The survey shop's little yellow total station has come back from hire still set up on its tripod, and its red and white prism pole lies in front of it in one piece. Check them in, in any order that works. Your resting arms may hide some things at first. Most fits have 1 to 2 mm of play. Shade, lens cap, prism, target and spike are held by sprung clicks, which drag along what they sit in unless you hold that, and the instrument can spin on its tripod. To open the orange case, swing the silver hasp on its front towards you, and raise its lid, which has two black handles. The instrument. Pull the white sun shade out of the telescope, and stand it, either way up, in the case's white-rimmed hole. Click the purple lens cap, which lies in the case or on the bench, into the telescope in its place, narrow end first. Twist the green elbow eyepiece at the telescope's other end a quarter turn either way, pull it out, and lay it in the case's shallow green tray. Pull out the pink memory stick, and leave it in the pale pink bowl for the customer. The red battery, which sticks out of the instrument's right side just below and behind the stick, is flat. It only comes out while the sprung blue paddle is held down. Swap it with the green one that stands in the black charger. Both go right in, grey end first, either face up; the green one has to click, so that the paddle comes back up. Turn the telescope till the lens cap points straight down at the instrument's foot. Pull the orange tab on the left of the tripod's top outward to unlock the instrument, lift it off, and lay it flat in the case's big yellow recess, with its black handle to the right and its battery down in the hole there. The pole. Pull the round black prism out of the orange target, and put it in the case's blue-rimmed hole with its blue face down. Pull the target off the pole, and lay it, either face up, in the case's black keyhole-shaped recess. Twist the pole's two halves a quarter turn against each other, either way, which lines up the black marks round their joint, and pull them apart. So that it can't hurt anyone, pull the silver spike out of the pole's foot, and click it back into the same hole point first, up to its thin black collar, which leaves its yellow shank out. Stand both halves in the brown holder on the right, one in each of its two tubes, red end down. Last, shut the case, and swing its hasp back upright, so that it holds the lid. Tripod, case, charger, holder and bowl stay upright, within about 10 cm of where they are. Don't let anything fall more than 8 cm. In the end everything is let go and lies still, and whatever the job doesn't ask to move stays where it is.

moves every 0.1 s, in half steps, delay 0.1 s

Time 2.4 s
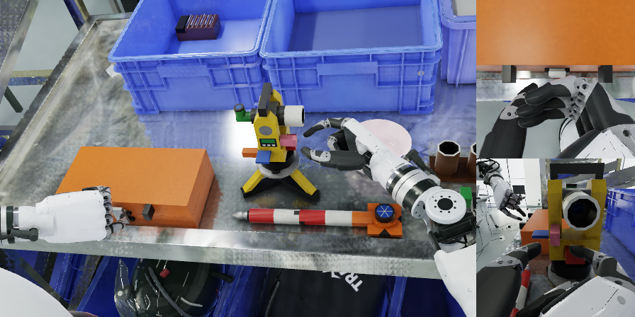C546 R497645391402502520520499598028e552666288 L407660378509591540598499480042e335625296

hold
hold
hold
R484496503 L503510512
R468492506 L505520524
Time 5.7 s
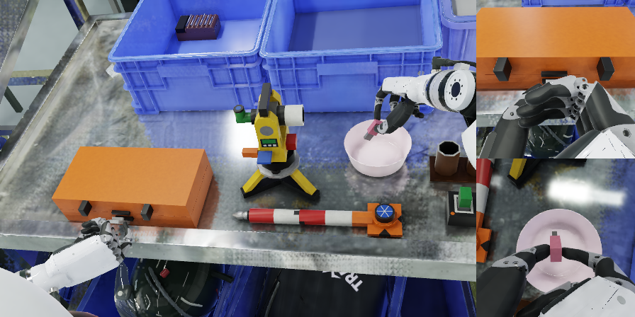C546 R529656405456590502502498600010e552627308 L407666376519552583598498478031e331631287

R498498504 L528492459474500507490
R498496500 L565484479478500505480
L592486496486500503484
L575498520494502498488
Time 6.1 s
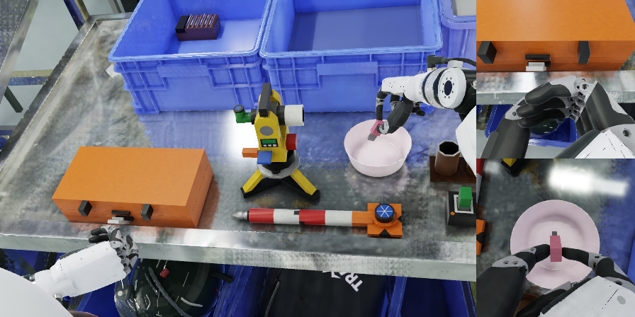C546 R529657406461592501500498600010e550625309 L415666369515565575598500480012e330629286

L542504542498504498495
L512508533
L508498510
hold
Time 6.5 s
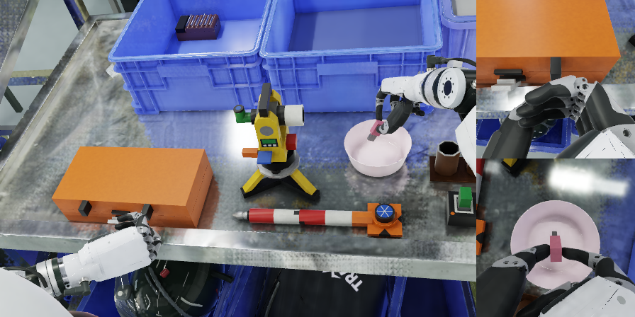C546 R529657406461592501500499600010e550626309 L422667375516567573598499479000e334633294

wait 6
R502516500 L501504514
R502534500 L503506526
R502548500 L503508528
R500550500 L503504524
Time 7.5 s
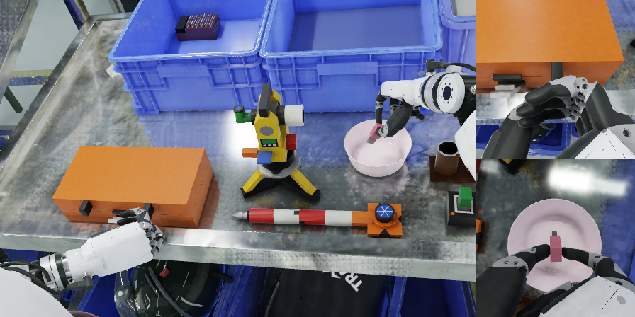C546 R529659406461592502500498600010e550627309 L422668377517567573598499479000e335634295

R500542500 L503502514
R498534498 L502500504
R498522500 L500488502502498500500
R498512500 L500476502
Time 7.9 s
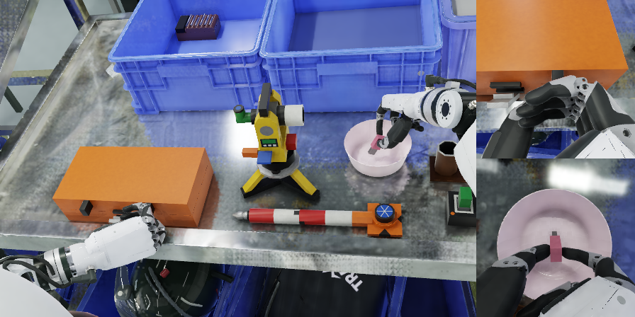C546 R530667406461592502500498600010e550630309 L423668380517566573598498479000e337635297

R498504500500500500523 L500454506504500500500
R498504500500500500523 L500438510
R498504500500500500512 L503424518506500498500
R500504500500500500505 L505418526508500498500
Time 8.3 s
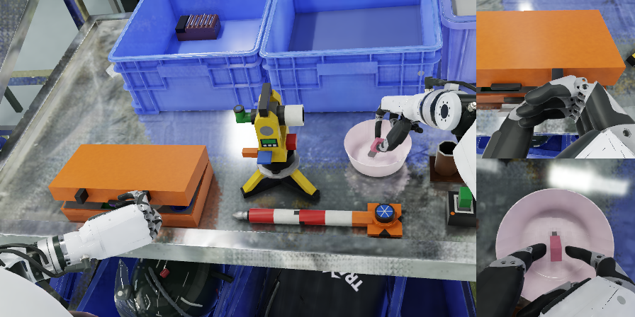C546 R530667406461592501500499600019e550631309 L423659382516566574598499479000e337632298

R500480500 L506422538508500498500
R500454500 L510424546508500498500
R506438494502502496500 L513432553508500500500
R511438485502504490500 L515436557508500500500
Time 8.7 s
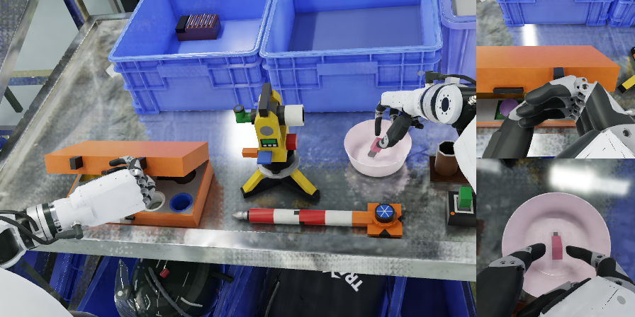C546 R529663405461592501500499600020e551629308 L425645389517562576598499480000e339629303

R536464454496508468506 L517446563506502498500
R557486427496512450506 L519452567506502498500
R568494411495514446508 L520464573508500498500
R572496408495516446506 L522470575508500498500
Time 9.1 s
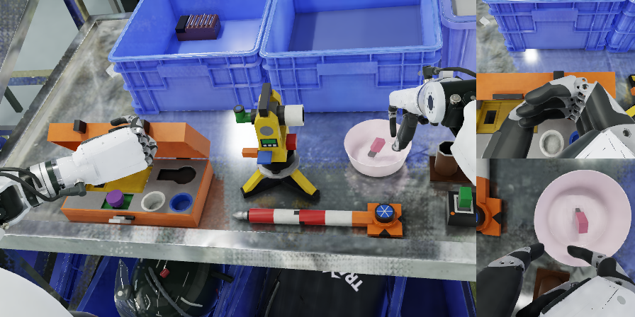C546 R536658395486599500507501600024e558624302 L427636403518559579598498479000e347628312

R568496409495516444507 L522484575
R564494411495514444506 L520492577506500500500
R552492423496512452505 L519500565
R543490438498510462500 L517506551
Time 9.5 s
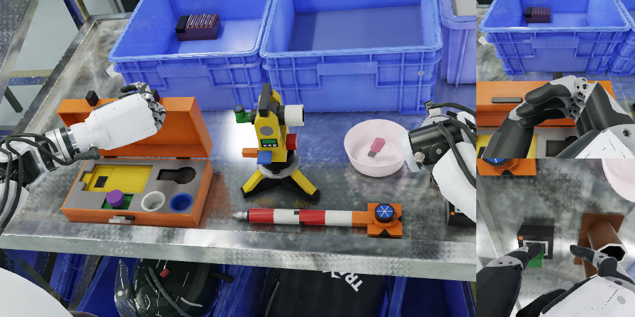C546 R548660379522597495517502599029e566620294 L430632417518556581598498480000e356628320

R522490467499506480500 L507500512
R508492490 L497496478
R502496500 L488496465
L484498467
